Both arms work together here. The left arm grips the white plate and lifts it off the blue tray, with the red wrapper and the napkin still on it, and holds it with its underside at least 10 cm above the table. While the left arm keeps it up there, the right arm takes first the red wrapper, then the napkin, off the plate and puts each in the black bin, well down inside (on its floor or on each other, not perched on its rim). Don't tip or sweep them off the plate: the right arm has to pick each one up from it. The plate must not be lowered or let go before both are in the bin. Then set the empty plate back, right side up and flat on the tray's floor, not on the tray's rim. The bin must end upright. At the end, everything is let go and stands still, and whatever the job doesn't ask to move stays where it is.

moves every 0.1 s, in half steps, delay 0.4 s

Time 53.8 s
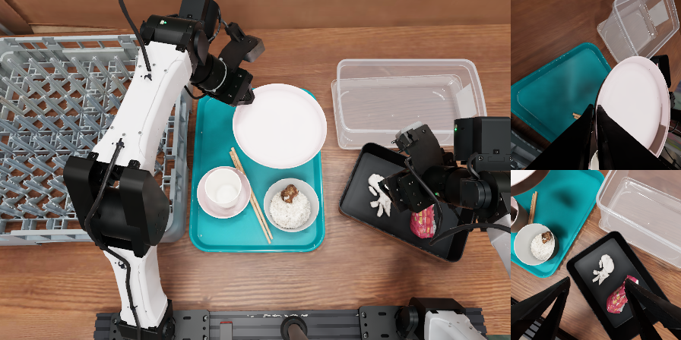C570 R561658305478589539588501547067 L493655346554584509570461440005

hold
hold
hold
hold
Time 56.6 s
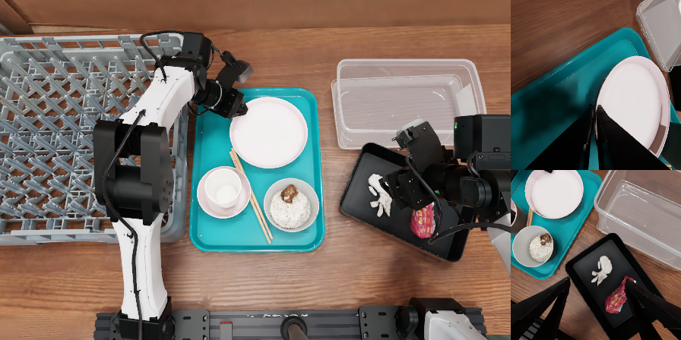C570 R561657305479589540589500546067 L488690359559580511568459440005

L490544484
L490536484494502503496
L490530484494502503496
L490530484494502503517
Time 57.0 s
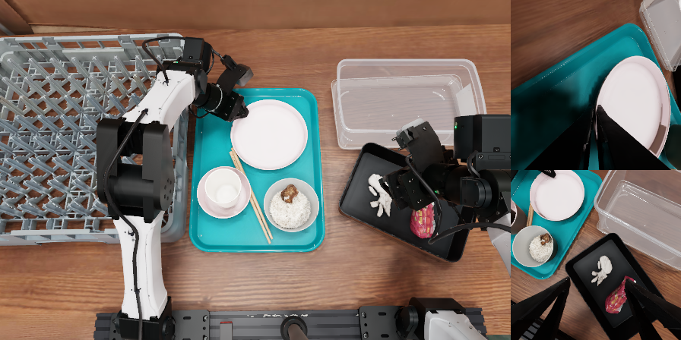C570 R561657305479589540589500546067 L488692359560579511567457440005

L490530484494502503517
L489530486494502503513
L490530484
L490530484
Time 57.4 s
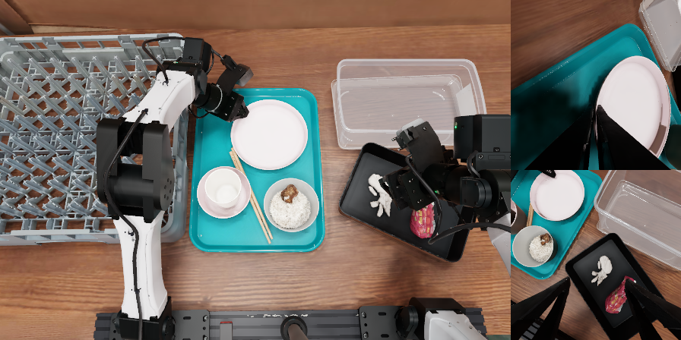C570 R561657305479589540589500546067 L488692359561579511567457440007

L489528486
L484518484
L477506483
L469482483497500503506
L462458487499500504506
L467418487501500504505
L479378496510500504500
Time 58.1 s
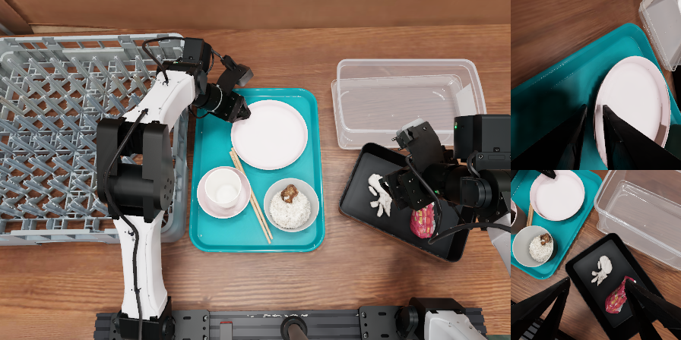C570 R561657305479589540589500546067 L488692359561579511567457440021

L489348492517502503508
L492340477520502503507
L489354455518502501513
L487372436514502503510
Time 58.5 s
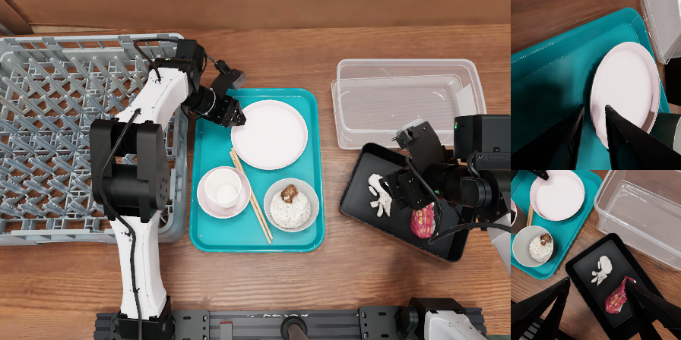C570 R561657305479589540589500546067 L485689353560580503567451445028

L489422446508502503505
L490468467
L492504483
L493514484
